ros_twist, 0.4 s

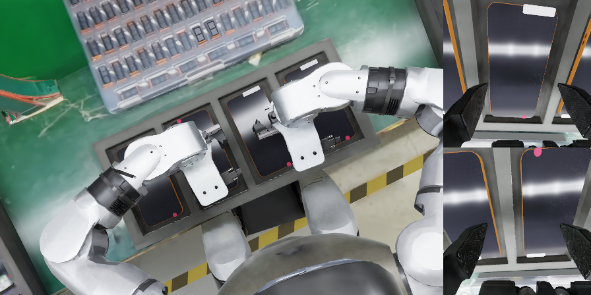R 218 -71 58, -5 3 -100, -5 100 3, 82. L 211 93 52, -6 0 -100, -15 99 1, 82. Camera 174 20 741, 6 4 -100, -32 -95 -6

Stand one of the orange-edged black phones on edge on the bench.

right_twist: {linear: {x: -0.002, y: 0.006, z: -0.005}, angular: {x: -0.06, y: -0.06, z: 0.12}}
right_gripper: {position: 0.082}
left_twist: {linear: {x: -0.003, y: -0.006, z: -0.006}, angular: {x: 0.07, y: -0.03, z: -0.13}}
left_gripper: {position: 0.082}
